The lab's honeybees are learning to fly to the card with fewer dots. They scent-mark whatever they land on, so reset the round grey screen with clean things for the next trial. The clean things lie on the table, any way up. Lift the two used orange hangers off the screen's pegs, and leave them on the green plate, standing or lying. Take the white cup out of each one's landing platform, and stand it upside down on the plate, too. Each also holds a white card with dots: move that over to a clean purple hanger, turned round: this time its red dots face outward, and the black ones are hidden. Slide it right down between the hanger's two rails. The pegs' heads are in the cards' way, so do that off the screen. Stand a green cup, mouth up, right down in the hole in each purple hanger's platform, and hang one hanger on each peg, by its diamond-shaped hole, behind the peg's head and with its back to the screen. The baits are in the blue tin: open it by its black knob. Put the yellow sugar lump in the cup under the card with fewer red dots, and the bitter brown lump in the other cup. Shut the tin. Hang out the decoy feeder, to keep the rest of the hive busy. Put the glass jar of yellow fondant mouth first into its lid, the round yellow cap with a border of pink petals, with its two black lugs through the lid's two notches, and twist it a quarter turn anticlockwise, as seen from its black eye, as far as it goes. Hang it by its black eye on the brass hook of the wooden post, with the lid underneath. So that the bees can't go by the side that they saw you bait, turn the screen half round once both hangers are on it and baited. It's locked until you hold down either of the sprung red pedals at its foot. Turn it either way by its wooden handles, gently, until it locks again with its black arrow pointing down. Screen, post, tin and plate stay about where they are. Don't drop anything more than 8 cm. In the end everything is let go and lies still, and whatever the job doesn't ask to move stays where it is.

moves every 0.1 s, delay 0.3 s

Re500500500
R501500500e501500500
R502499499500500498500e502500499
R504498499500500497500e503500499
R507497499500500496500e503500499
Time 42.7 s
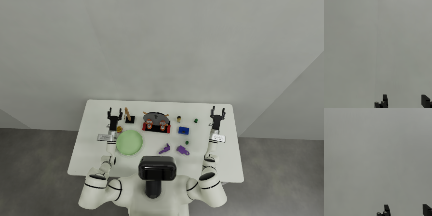C560 R592767401519461590597519488060e562754303 L424769401508467594600498491060e420755290

R508496498500500496500e502500499
R509495498500500495500e501501498
R508494498500500494500e500501498
R509493498500500494500e500501498
R510492498500500493500e500502497
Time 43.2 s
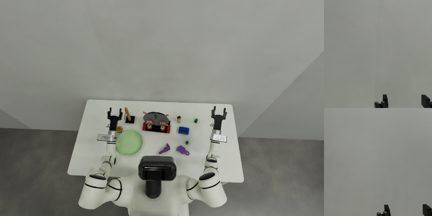C560 R594766401515461591599512489060e565753302 L424769401508467594600498491060e420755290

R510490498500500493500e500502496
R510488497501500492500e501502495
R507488497501500492500e504502494
R507487498501499492500e506501494
R506487498501498493500e509500494
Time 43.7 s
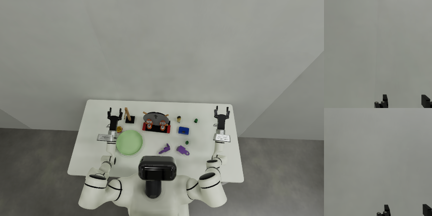C560 R597762400509460591600500490060e568753301 L424769401508467594600498491060e420755290

R504486498501498493500e510499494
R502485498502498492500e510499494
R498487498502497493500e512497495
R497486498502496494500e512497495
R495485497502495494500e511498494
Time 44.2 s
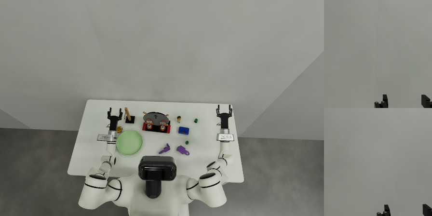C560 R597755399498458591599486495060e571753298 L424769401508467594600498491060e420755290

R491488497502495495500e511498494
R490490497501495495500e512497493
R488493497501494496500e511497494
R488495496500494498500e512496495
R485497496500493499500e511496494
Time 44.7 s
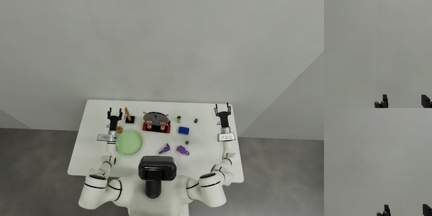C560 R590750399484457589597476505060e576752295 L424769401508467594600498491060e420755290

R486499494499493499500e511496494
R485502494498493499500e510496493
R484505493498493501500e510497493
R485509492497494502500e509496494
R487510492496494502500e509497492
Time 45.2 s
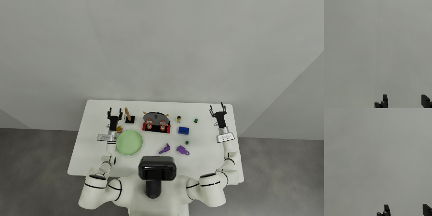C560 R581750397471459586594473519060e581751292 L424769401508467594600498491060e420755290

R488513491495494502500e509497492
R487515490494495502500e509496492
R489516489494495503500e509496492
R493518489493496504500e507496494
R493518490493497503500e507496494
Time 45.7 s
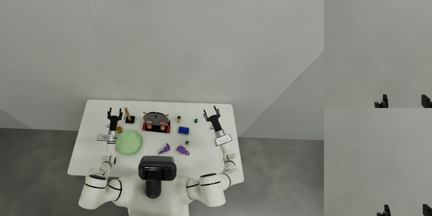C560 R571757392461465585592479533060e585749289 L424769401508467594600498491060e420755290

R493519489493497503500e506497494
R496519489493498503500e505497496
R496518489493498503500e505497496
R498517489494498502500e505497496
R500516490494499502500e504498497
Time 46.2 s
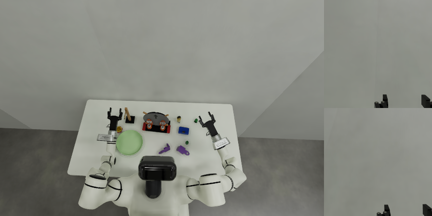C560 R566767386457473587590490541060e588748285 L424769401508467594600498491060e420755290

R500515491495500502500e504498497
R500512493495500502500e503498497
R501509494496500501500e503498498
R501507495e502499499
R502504498499500500500e500500500
